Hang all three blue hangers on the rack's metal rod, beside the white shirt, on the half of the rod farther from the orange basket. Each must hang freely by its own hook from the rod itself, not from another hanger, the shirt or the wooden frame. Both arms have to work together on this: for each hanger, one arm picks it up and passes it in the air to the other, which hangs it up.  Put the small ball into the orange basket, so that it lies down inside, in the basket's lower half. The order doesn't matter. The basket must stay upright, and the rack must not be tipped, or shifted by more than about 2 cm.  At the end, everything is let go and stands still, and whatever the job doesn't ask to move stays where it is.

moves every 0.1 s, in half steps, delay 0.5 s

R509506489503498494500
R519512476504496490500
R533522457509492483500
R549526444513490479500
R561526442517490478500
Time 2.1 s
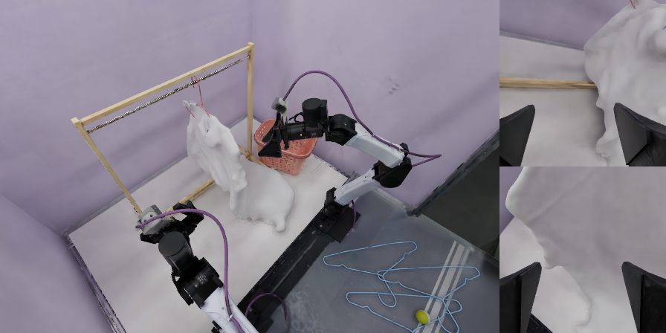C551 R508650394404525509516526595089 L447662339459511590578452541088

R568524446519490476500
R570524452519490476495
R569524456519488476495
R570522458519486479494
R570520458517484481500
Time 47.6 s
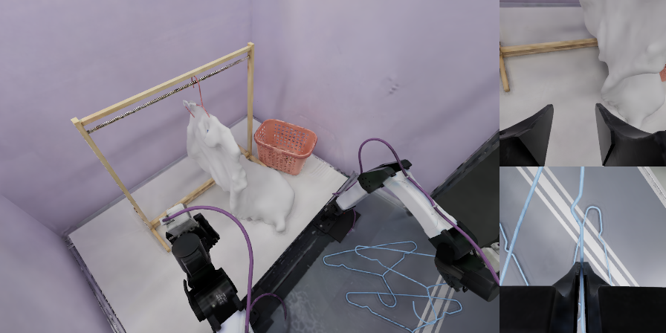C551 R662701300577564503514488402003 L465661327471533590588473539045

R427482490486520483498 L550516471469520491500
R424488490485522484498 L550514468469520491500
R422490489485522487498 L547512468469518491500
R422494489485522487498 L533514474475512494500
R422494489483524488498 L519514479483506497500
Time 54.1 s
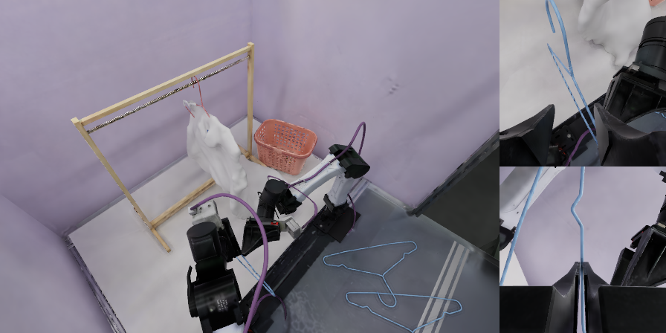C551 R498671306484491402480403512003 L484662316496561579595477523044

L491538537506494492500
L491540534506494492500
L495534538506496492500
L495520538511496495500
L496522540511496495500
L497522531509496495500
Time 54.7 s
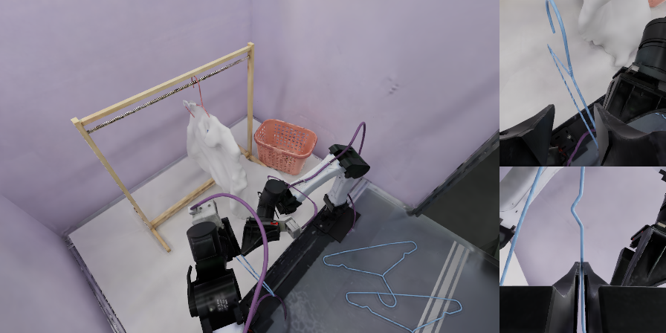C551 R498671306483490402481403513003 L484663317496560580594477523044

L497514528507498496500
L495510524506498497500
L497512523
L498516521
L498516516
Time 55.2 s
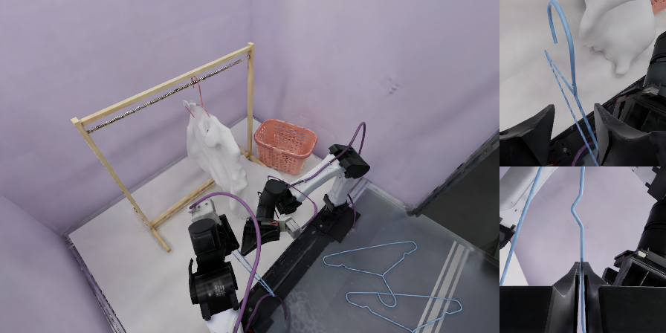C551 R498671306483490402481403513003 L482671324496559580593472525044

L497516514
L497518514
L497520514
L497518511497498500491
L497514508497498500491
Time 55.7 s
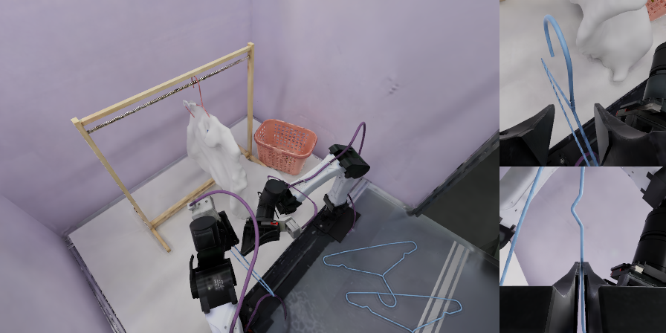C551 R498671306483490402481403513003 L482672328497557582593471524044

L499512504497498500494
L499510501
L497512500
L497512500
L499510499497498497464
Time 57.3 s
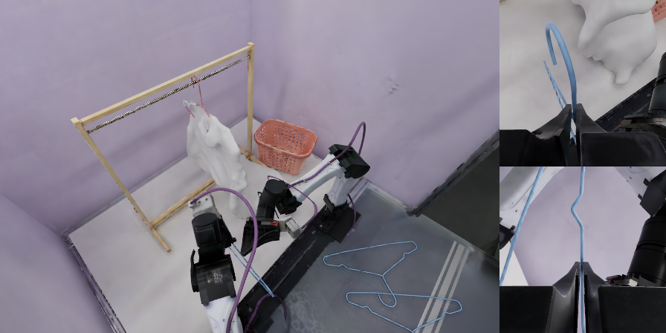C551 R498671306484491402480403513003 L481675331495557582592471525006

hold
L504498501
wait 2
R499500501499500501525
R499500501499500501525
R500500500500500500521
R499506499
R499508499 L494500500
R497508500 L494500500
R497508500 L494500500
R499508504 L494500500
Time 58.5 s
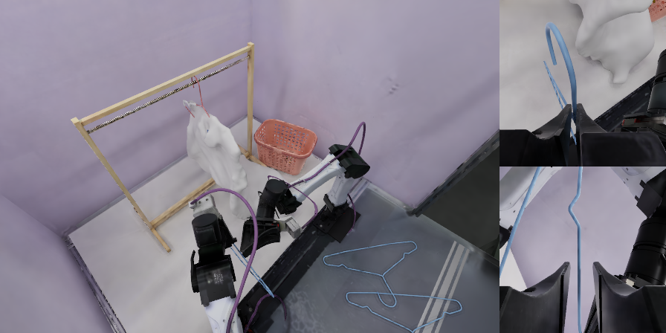C551 R498670306484490402482403513026 L482675331497557582592470524006

R501508510 L494500500
R505508528 L496500499
R509510544
R522508551500500497500
R537492545
R570478521500498503500 L494496508504500504495
R592470503501500501500 L487490518510500510495
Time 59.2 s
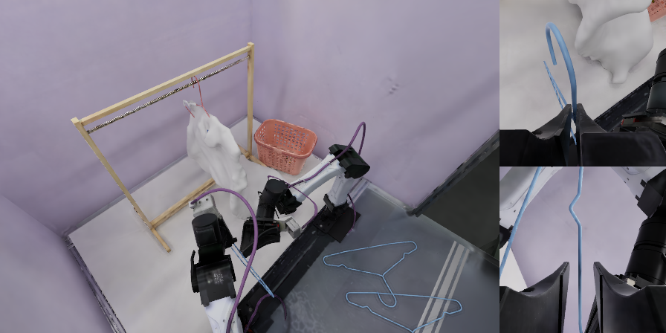C551 R498670306483490402481403513026 L482675331497557582592470524006

R603482489504502499500 L478482535518500519495
R599498479509506495500 L469474546524500525495
R587524478514508492500 L465464553529502530495
R577544482520512486500 L465454559533502535495
R571554490526514489500 L463446560535502536495
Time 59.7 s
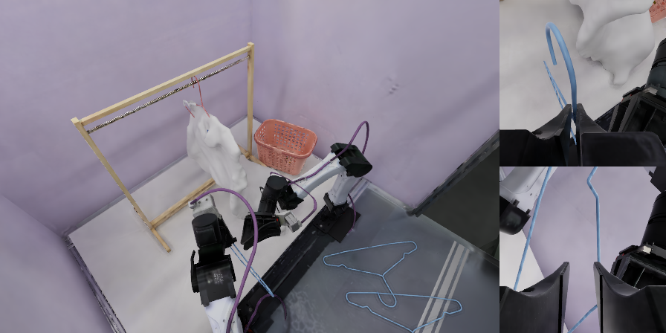C551 R498677314479493403475404512026 L482675331496557582592470525006

R572558494527514491500 L462442561536500537495
R572560500531510495500 L462438561535500539495
R572564506533508496500 L462438561535500539495
R572564508535506496500 L463434563535500539495
R575566511537504498500 L465430562535498539495
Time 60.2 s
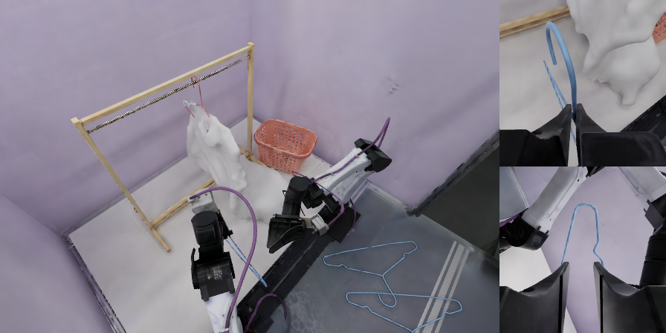C551 R519676310477499403471405508026 L477672339489545589595478523006

R576564513538500499500 L463424560536498540495
R577564517540496501500 L462420559536496540495
R577564520542492501500 L465420559535496542495
R580562520542490501500 L464416557535494542495
R582560521541486499500 L464412554536492543495
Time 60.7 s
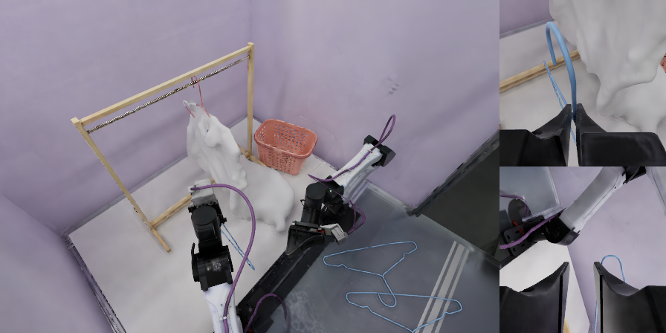C551 R533686309473516405467406493026 L470664350482525595597492521006

R583552520541484499500 L464414554535492542495
R580544523538482499500 L464412552536492540495
R580536523537480498500 L464408552537492542495
R580524523533478499500 L465404550537490542495
R580514523530476499500 L465398547539490543495
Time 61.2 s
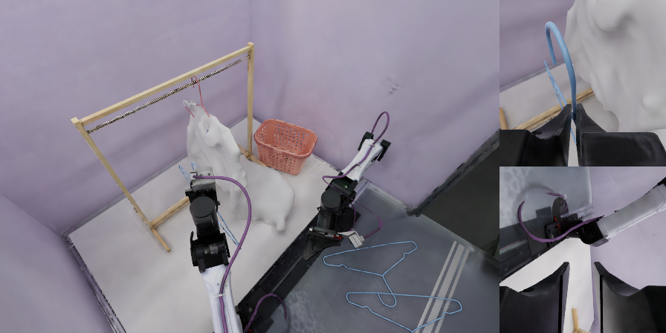C551 R549697311478538410467410470026 L463655362477505597597507523006

R582510524530474499500 L464390543542488543495
R580512526530474496500 L464380537544488543495
R580514528531474495500 L468380533544488543495
R579518530531476492500 L471382531544488543495
R579520533533476491500 L473390529544488543495
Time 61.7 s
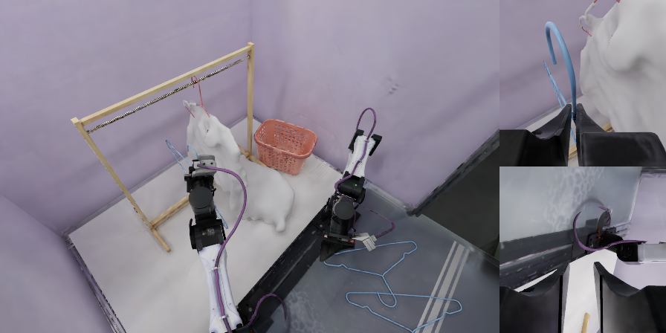C551 R565710315490562422469424444026 L457648374475486596594522528006

R580518534533478491500 L474396528543488542495
R580516534534478489500 L475404524543488542495
R583514534534476489500 L478408521543490542495
R581514536534478489500 L483412517542490543495
R583512537534478489500 L484416512540490542495
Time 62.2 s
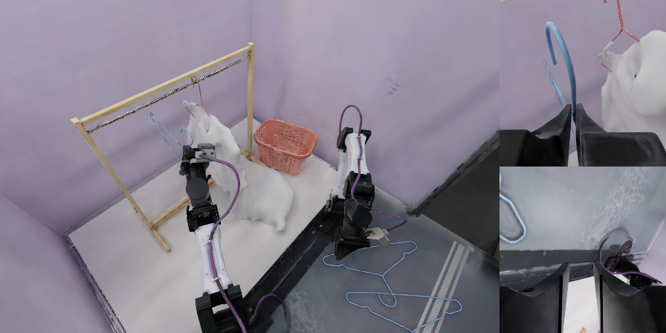C551 R581717321504578437480439423026 L450637386474464590586534538006

R583510537534478489500 L486422508540490542495
R583510537534480489500 L489426505540490542495
R584508538533480491500 L486432503539488540495
R588508540534480489500 L486440503537488539495
R567498530524486491500 L493450496528490529495
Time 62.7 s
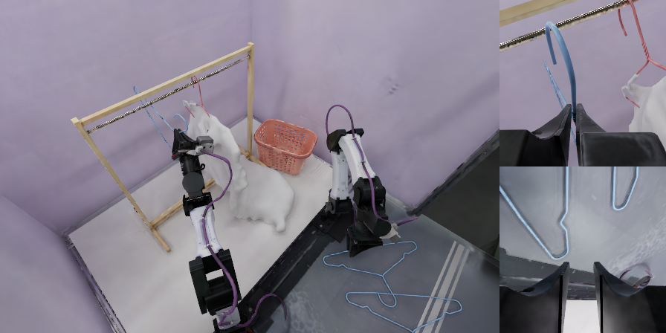C551 R597724328516590461493461408026 L444629395478442579576540551006

R563498528523488489500 L493454493524490527495
R560496528520490489500 L493456493521490524495
R564498530521488488500 L490454496522490526495
R553496524517490489500 L489470500514492520495
R543496519514494489500 L487480504508492517495
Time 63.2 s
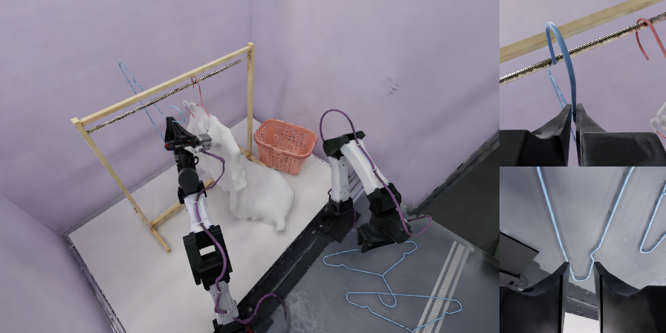C551 R609729335520597483507481402026 L439621399486425565566541562006

R539496518512494489500 L487480504505492514495
R539498518510494487500 L489472503507494513495
R538498516510494487500 L487476504505494511495
R538498513509494489500 L487482507504494510495
R537500512509494489500 L486486511501494510495
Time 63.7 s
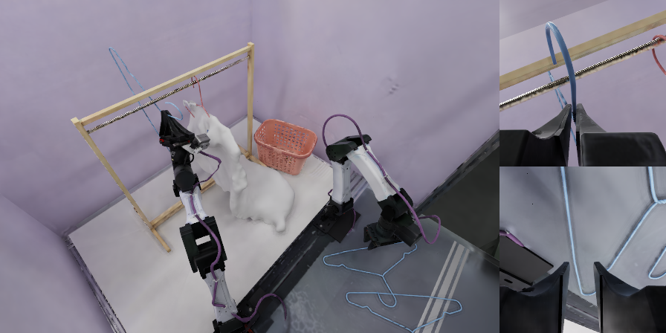C551 R618732339519598498514495401026 L437615399495414552558539571006

R537502512509494489500 L484488512500492508495
R535500511507494487500 L484488512498492507495
R532496508504496487500 L488490511497494506495
R527494508504496487500 L491494511496494504495
R524494508504496487500 L493498513494496503495
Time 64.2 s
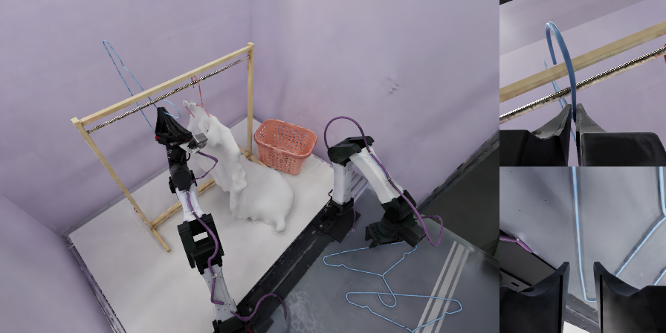C551 R620734342519598503516500401026 L436611398499411545555538575006

R524494508506496489500 L493500513494496503495
R521494507504496490500 L491500514494496503495
R520494506503498492500 L490500513494496500495
R516492502502498493500 L491502511493496498495
R510492499 L494504511493498498495
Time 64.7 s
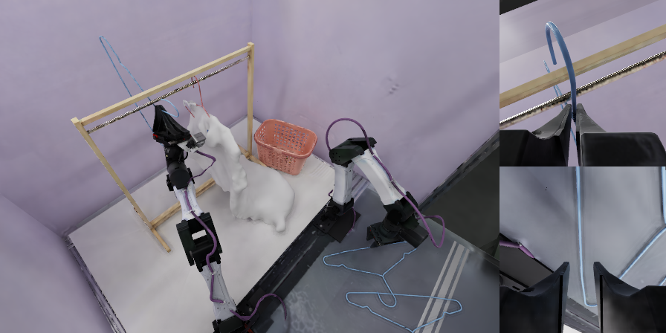C551 R622735343519598505517501401026 L435610398502410543553537576006

R507492496 L497504508
R503494494
R500498497
L501496496
L501496496
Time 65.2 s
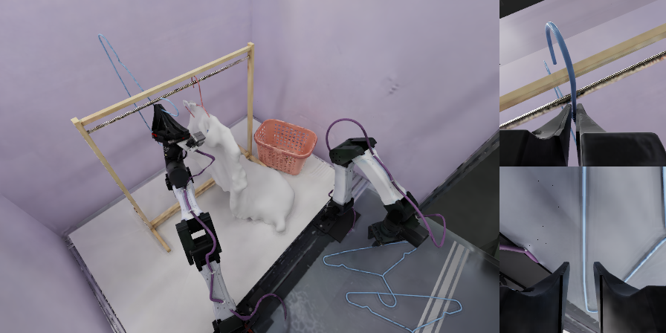C551 R624735344522597508519504402026 L434609398502410543551538577006

L501496496
L501496496
L501496496
L501496496
L501498496
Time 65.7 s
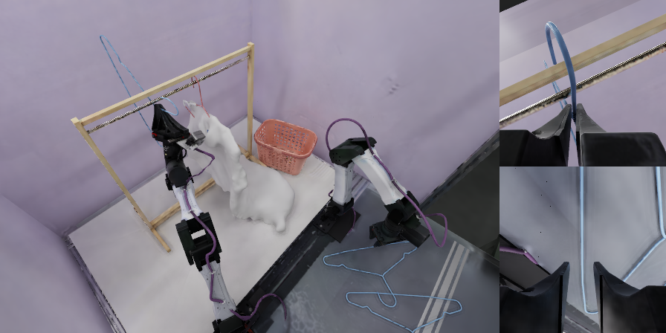C551 R625734344524597507519503402026 L434610400502411545551540576006

L500498497
hold
R499520499 L499498501
R499542499 L497498503499502496495
R497562500 L494498508497502494495
R494580506 L491496511496502493495
R493570504 L493496510497502494495
R497554500 L496492504
R499542499 L497492500
R497538500 L497492497
R493538504 L499492496
R491538508 L499492496
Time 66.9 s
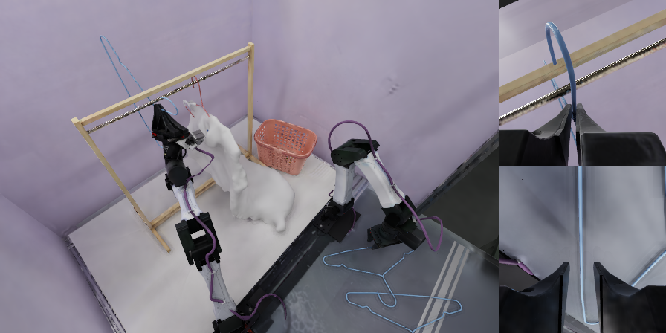C551 R625741344524597508519503402026 L433611401501412548551541576006

R490532510503500503489 L499492496
R490530510503500503489 L499496499
R490524510503500503485
R488522511503500503493 L497504503
R488524511503498503486 L499506504
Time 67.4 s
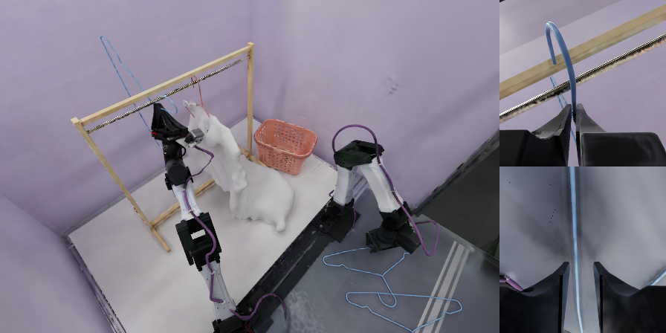C551 R626746342525597506519501402026 L432611402500413549551542575006

R487524512504498504491 L499506504
R486522514504498504500 L499506504
R486522517506498506500 L499506504
R486500517506498506500 L499506504
R486478517506498506500 L500506506
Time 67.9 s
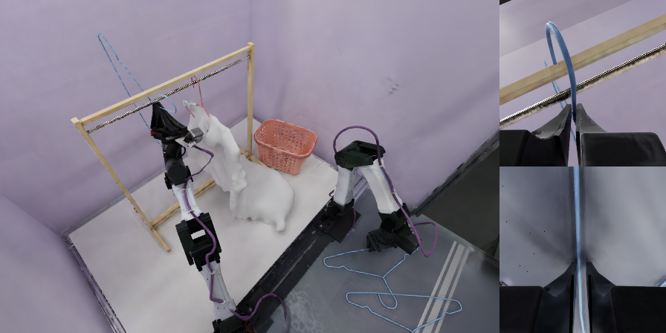C551 R627748342525597505518501402009 L432609401500412547552540575006

R486452517506498506498 L499506504
R488430511 L500504503
R494424506
R496430504
R491442508
R490450513
R491454508
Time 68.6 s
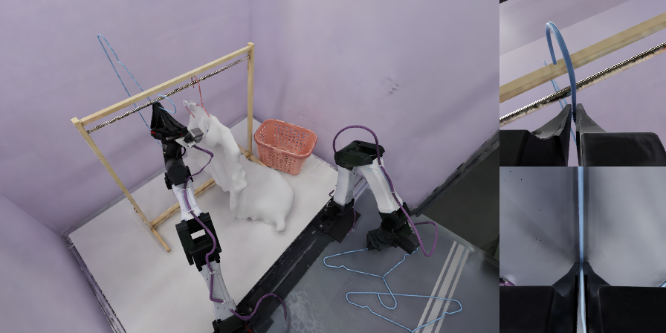C551 R626746343524597507518502402003 L432610401499412547552540575006

R494458506
R496462504
R497464503
R497462503
R497462500
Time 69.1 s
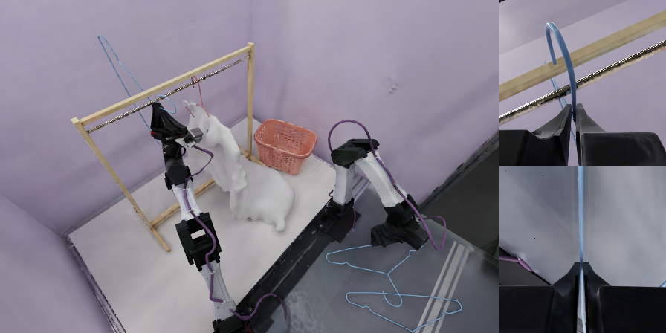C551 R626737343524597507518502402003 L432610401499412547552540575006

R497468500
R499474501
R499480501
R499480501
R499480499
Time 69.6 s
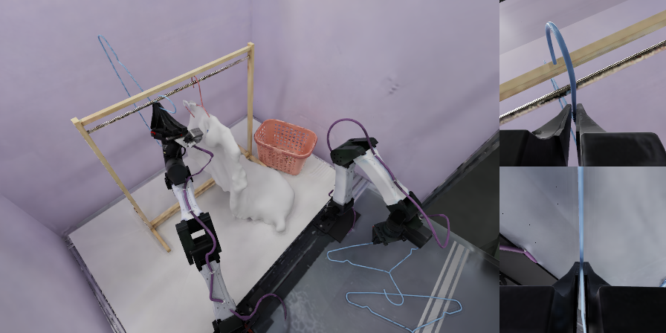C551 R626733343523597508518504402003 L432610401499412547552540575006

R499480499
R500484497
R499490499
hold
hold
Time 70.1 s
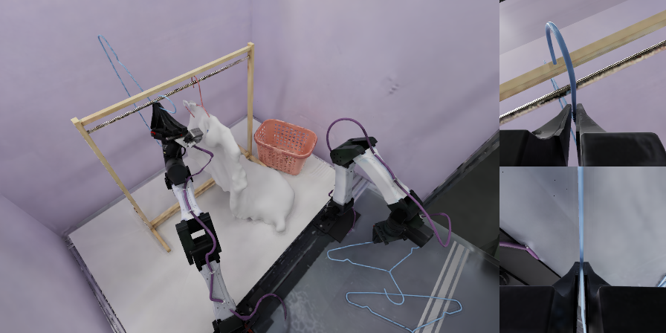C551 R626731343523597508518504402003 L432610401499412547552540575006

hold
hold
hold
L497506508496500499495
L493510515492500497495
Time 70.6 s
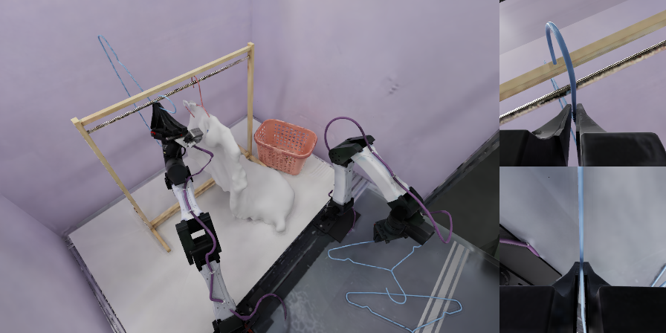C551 R626729343524597507519502402003 L432610401499412547552540575006

L488518525486500494495
L485522531483500491495
L484526535480500491495
L485528536480500491495
L484530535480500491495
L484530535480500491495
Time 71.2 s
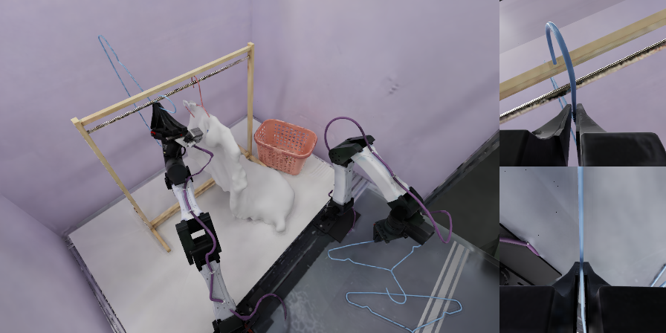C551 R625729343524597507519502402003 L432610401499412548552540575006

L482522528483500491495
L481512524487500490495
L481508515486500480495
L480504508484500471495
L487504496482498461495
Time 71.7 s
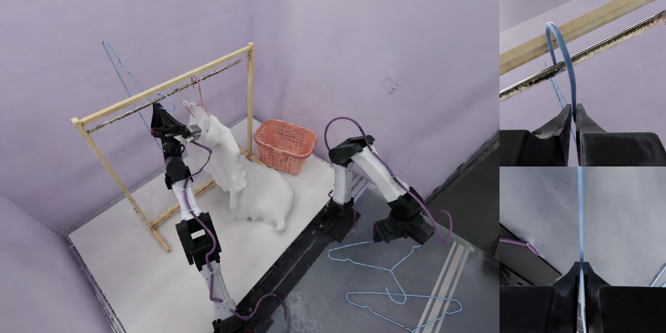C551 R625729343523597507519502402003 L429614407495418557554545571006

L490508487478496454495
L499510482477494450495
L505510482478494449495
L506512483478496449495
L506512480480498447495
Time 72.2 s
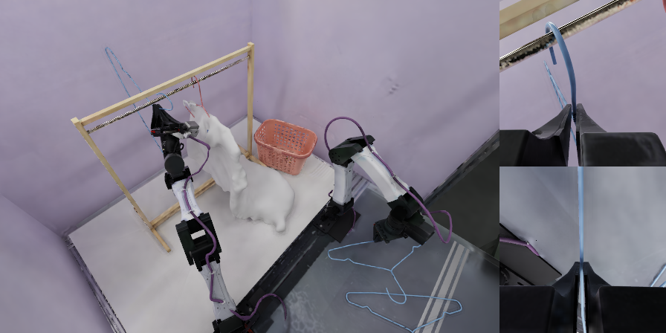C551 R625729343523597507519502402003 L426619411488425565558548566006

L505512482478500449495
L505516482477502447495
L509514483477506450495
L513508485478512451495
L513504485478514451495
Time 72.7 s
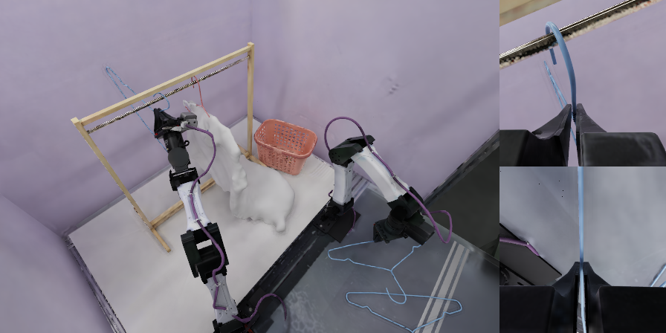C551 R625729343523597507519502402003 L427621409468441574568540561006

L516502485477518453495
L519502482475518454495
L522504482474520458495
L519502482479516467495
L517502483481516471495
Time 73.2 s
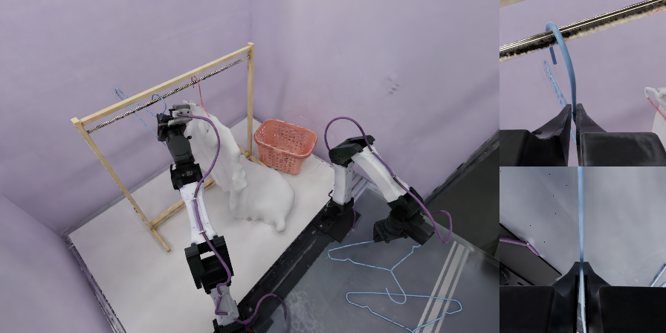C551 R625729343523597507519502402003 L428624407457462582578529555006

L517508489481514471495
L519512493479516473495
L511516500485512478495
L506524506489508486495
L503524511493506490495
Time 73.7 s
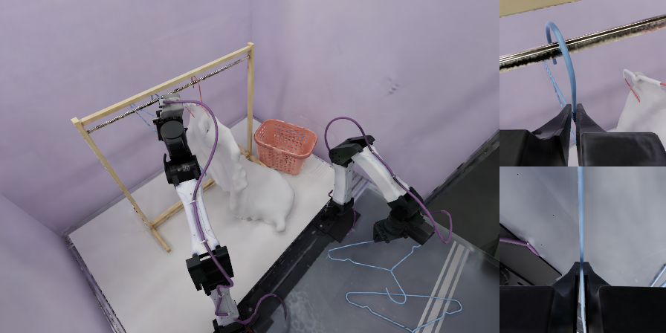C551 R625729343523597507519502402003 L431624404457487590588515544006

L500512511499504496495
L500498511
L500492508506504500495
L500492508
L498494507
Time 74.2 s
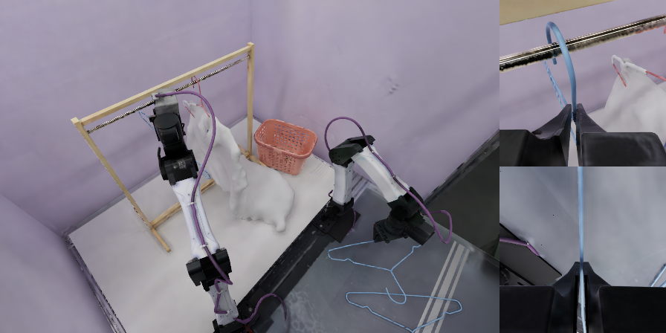C551 R625729343523597507519502402003 L434625401461501592592509538006

L498494507
L499492504
L499494501
L499494499
L499494499
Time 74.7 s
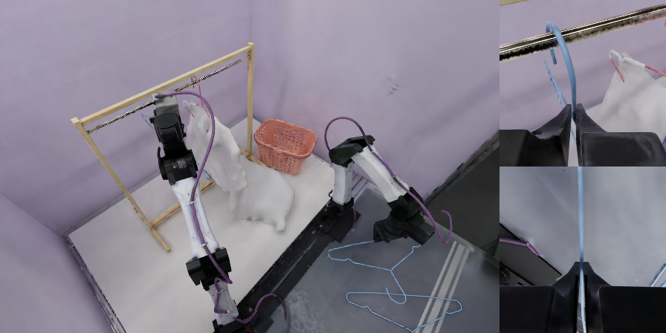C551 R625729343523597507519502402003 L434626401463503593593508537006

L499494499
L499494499
L499494499
L499494499
L499494499
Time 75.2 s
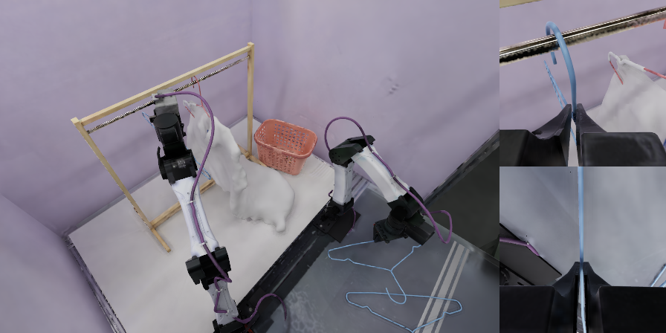C551 R625729343523597507519502402003 L434626402464502593593507536006

L500494497
L501496499
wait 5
R487500493496506499498 L501500499499500499526
R473502484490510498498 L501500499499500499526
R448504472480520497498 L501500499500500500523
R427506462472524497498 L500506500
R415512457466528499498 L503506494
R415516454465528501498 L507500487
R417520452465528504498 L516490468
